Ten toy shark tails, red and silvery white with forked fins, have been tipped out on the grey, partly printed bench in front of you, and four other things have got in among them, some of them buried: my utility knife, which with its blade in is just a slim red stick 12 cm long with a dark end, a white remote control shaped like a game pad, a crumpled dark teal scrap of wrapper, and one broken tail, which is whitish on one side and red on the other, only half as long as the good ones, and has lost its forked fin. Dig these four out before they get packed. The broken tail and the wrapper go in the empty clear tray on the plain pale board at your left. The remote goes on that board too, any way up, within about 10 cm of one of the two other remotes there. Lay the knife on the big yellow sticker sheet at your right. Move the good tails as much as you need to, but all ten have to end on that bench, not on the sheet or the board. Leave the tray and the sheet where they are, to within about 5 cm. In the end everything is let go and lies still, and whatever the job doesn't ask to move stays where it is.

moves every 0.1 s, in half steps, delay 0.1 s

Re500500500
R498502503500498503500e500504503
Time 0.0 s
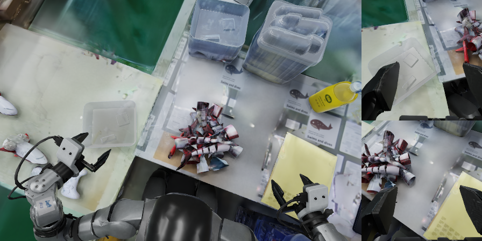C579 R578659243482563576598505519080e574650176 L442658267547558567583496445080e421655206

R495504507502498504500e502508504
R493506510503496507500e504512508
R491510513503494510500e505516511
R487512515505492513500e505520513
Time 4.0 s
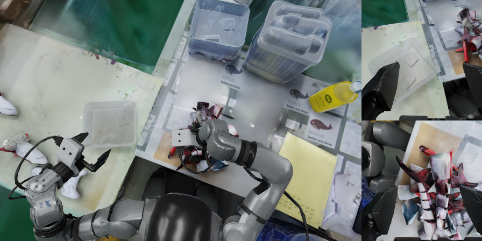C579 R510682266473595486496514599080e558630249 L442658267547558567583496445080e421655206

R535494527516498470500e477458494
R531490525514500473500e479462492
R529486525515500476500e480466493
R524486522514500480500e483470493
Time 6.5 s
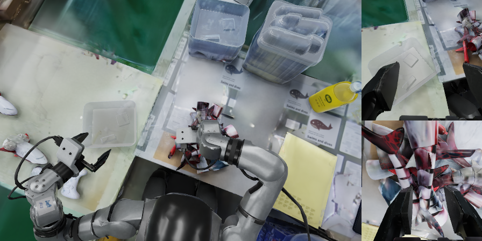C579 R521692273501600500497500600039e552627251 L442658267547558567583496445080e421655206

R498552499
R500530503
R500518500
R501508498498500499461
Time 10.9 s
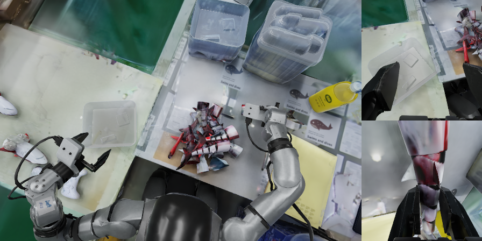C579 R586703302526591534517462591022e569641243 L442658267547558567583496445080e421655206

R521530525
R516518516
R509510504501502498522
R506506499500500497522
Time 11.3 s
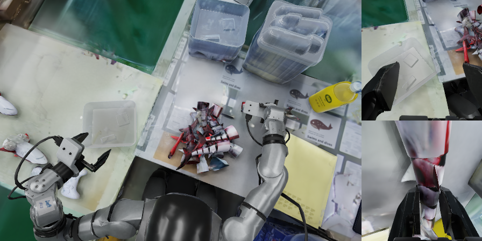C579 R588709307526590536518459589023e564650247 L442658267547558567583496445080e421655206

R504504498498500499519
R502504497
R504502498
R501504496
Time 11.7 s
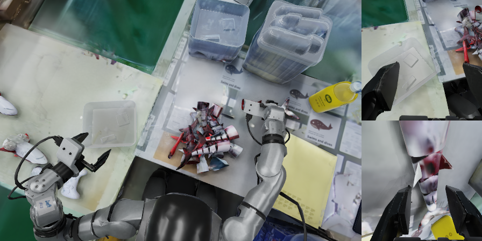C579 R589709307526590536518459589043e563651248 L442658267547558567583496445080e421655206

hold
hold
hold
hold
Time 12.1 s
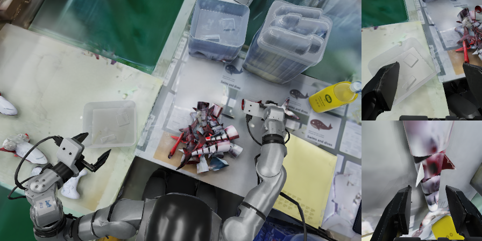C579 R589710307526590535517459590043e564650247 L442658267547558567583496445080e421655206

hold
R490464486500500500496
R480430473
R467410460
R450422457
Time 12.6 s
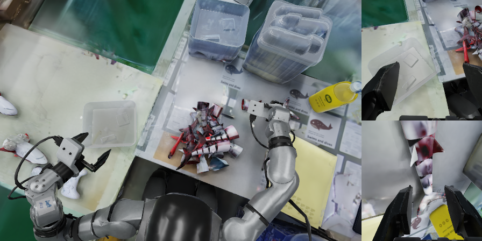C579 R590700304528589537518457589040e568642244 L442658267547558567583496445080e421655206

R440424453493494503500
R429426455492492504500
R398452457486484510500
R377476459481478513500
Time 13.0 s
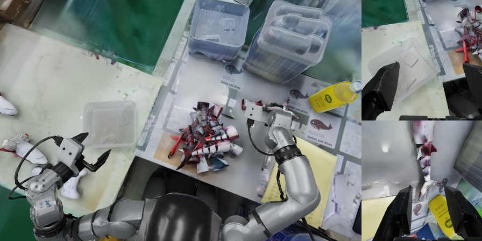C579 R580686297526590536516460590040e572629237 L442658267547558567583496445080e421655206

R359496456477472515500
R353500455477468515500
R354504443474466516500
R360504435474466516500
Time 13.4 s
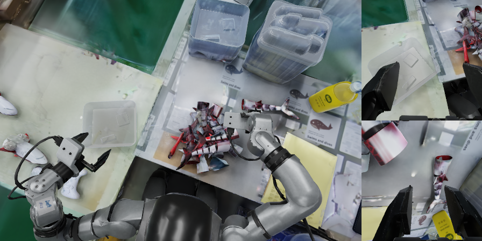C579 R558685289514596526505473596040e569624238 L442658267547558567583496445080e421655206

R366504422472464515500
R373504412470464511500
R384504401468462507500
R394504390467462506500
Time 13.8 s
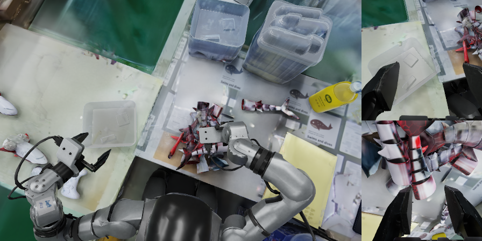C579 R537686276504599511487489599040e564622241 L442658267547558567583496445080e421655206

R432502423478476504500
R466498461490488503500
R489496492
R490496497
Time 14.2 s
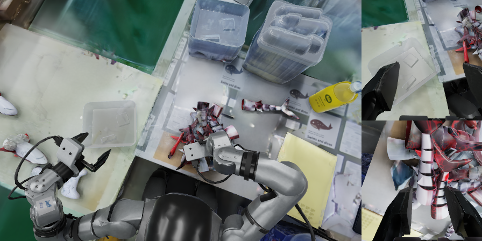C579 R527686265502600499476501597040e560621244 L442658267547558567583496445080e421655206

R491498499
R491498499
R494498498
R496500499
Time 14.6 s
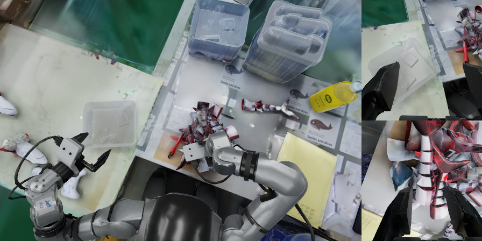C579 R526686265501600500475500597040e560621244 L442658267547558567583496445080e421655206

hold
hold
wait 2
R510532503
R523564506
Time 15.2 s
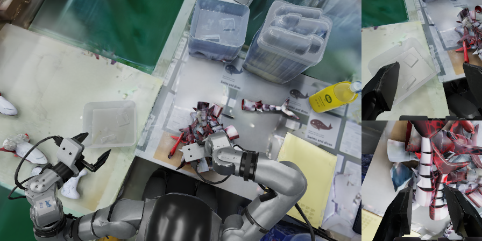C579 R526687264501600499474501597040e560622244 L442658267547558567583496445080e421655206

R521582508
R511578508
R504558508
R504544508
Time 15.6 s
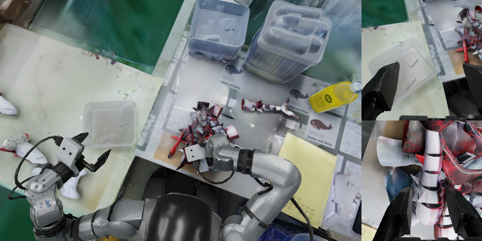C579 R528700264500600498474502597040e561629247 L442658267547558567583496445080e421655206

R504524508
R504514505
R504504505501500498460
R502502504500500500460
